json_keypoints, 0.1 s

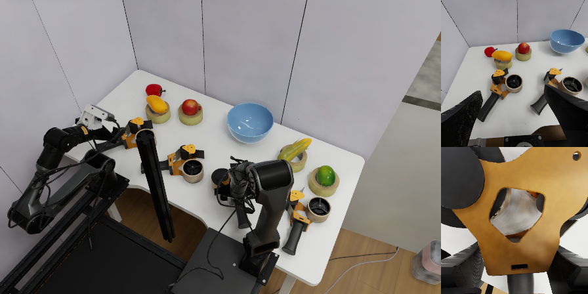R 175 -145 45, 17 10 -98, 52 -85 1, 74. L 104 320 262, 85 1 -53, 1 -100 -2, 100. Camera -435 -399 1144, 56 30 -77, 48 -88 1
{"right": {"points": [154.6, -156.5, 162.2, 150.3, -104.9, 44.3, 199.3, -184.9, 44.8]}, "left": {"points": [1.8, 317.9, 325.9, 104.0, 259.7, 261.5, 103.3, 379.5, 263.4]}}

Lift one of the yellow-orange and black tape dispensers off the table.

{"right": {"points": [158.6, -152.4, 198.4, 165.4, -109.2, 82.6, 194.3, -161.9, 80.3]}, "left": {"points": [13.7, 308.0, 342.1, 109.6, 237.2, 280.6, 114.6, 356.2, 267.9]}}
